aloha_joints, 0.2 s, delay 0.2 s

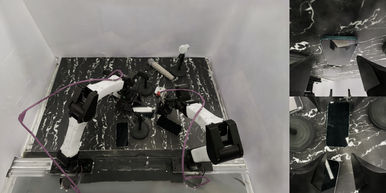R joints 12 78 40 -11 -41 -39, 287 -144 99, 32 74 -59, 92 -38 3, 53. L joints -36 130 103 -60 8 -103, 335 -13 37, -4 -16 -99, 92 -40 3, 90. Camera -177 -42 939, 54 -3 -84, -2 -100 2
[-0.631, 2.268, 1.793, -1.039, 0.142, -1.793, 0.99, 0.217, 1.369, 0.695, -0.187, -0.718, -0.675, 0.58]

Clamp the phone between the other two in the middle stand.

[-0.621, 2.309, 1.763, -0.964, 0.143, -1.783, 1.00, 0.217, 1.369, 0.695, -0.185, -0.718, -0.675, 0.57]
